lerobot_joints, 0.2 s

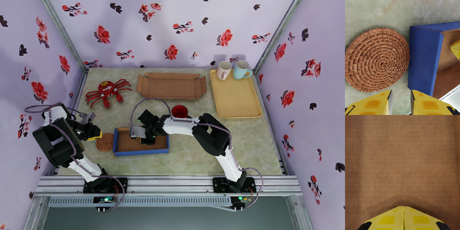R joints 58 124 84 -23 -17 -32, 224 147 16, -2 53 -85, 100 7 2, 0. L joints 35 96 62 -76 29 36, 218 356 82, 4 -57 -82, 6 -82 57, 18. Camera -174 2 949, 51 -1 -86, -1 -100 1
{"right_j1.pos": 57.8, "right_j2.pos": 123.9, "right_j3.pos": 84.2, "right_j4.pos": -22.7, "right_j5.pos": -17.4, "right_j6.pos": -32.4, "right_grip.pos": 0, "left_j1.pos": 34.7, "left_j2.pos": 95.7, "left_j3.pos": 62.2, "left_j4.pos": -76.1, "left_j5.pos": 29.4, "left_j6.pos": 36.1, "left_grip.pos": 19}

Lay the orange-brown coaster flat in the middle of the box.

{"right_j1.pos": 57.9, "right_j2.pos": 124.6, "right_j3.pos": 83.4, "right_j4.pos": -22.8, "right_j5.pos": -17.1, "right_j6.pos": -32.4, "right_grip.pos": 0, "left_j1.pos": 32.5, "left_j2.pos": 92.9, "left_j3.pos": 56.9, "left_j4.pos": -64.6, "left_j5.pos": 17.8, "left_j6.pos": 30.1, "left_grip.pos": 41}
